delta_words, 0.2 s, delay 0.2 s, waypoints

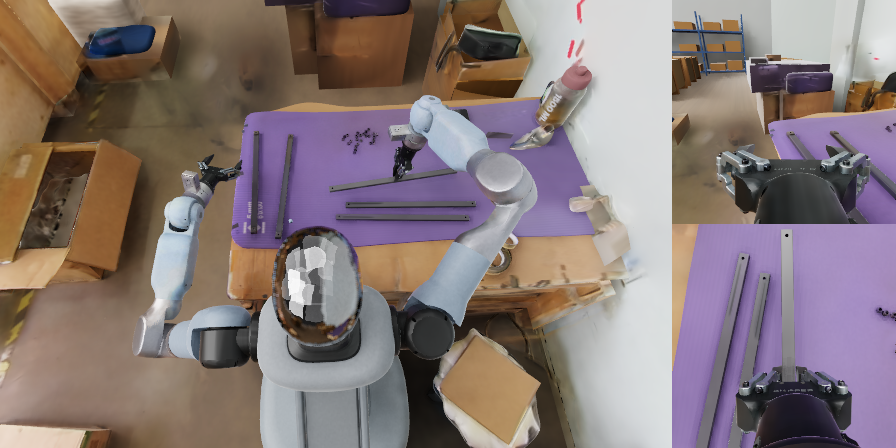R 194 1045 733, -17 98 -3, -17 0 99, 21. L -390 992 787, 22 30 93, 97 0 -23, 103. Camera 1111, -1 89 46, 100 1 0

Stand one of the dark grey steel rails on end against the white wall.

R right 40 up 29 away 2 tipaway 0 close 21
